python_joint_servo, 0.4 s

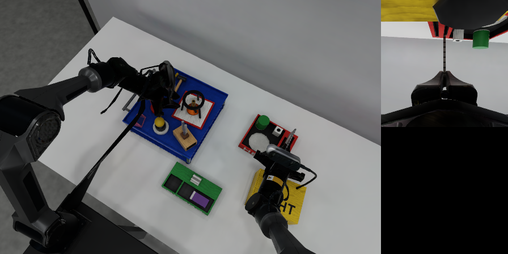R joints 24 133 -64 39 -49 -20, 516 -128 127, 95 -1 -31, -1 100 -5, 4. L joints 7 120 -80 -51 47 96, 468 236 159, 38 -55 -75, 81 58 -1, 26. Camera 167 1 835, 34 20 -92, 52 -86 0
right.servo_j([0.426, 2.326, -1.112, 0.681, -0.861, -0.350])
right.gripper.move(0.004)
left.servo_j([0.117, 2.089, -1.401, -0.894, 0.828, 1.675])
left.gripper.move(0.026)

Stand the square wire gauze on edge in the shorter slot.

right.servo_j([0.428, 2.379, -1.158, 0.724, -0.860, -0.319])
right.gripper.move(0.000)
